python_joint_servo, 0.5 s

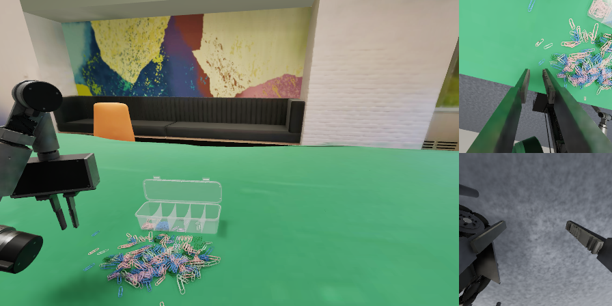R joints 68 -80 -88 -82 8 55 -5, 180 -378 -498, 10 -5 -99, 5 -100 6, 92. L joints -165 -82 110 -80 -43 148 -50, 539 401 139, -1 0 -100, 25 -97 0, 19. Torso joints 343. Base. Head 0 19. Camera 127 -1 467, 95 0 -33, 0 -100 0
right.servo_j([1.186, -1.401, -1.539, -1.428, 0.139, 0.953, -0.083])
right.gripper.move(0.092)
left.servo_j([-2.886, -1.429, 1.915, -1.398, -0.747, 2.584, -0.870])
left.gripper.move(0.019)
torso.move(0.343)
base.move(0.000, 0.000, 0.000)
head.move(0.000, 0.330)

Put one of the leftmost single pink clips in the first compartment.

base.move(0.023, -0.011, 0.000)
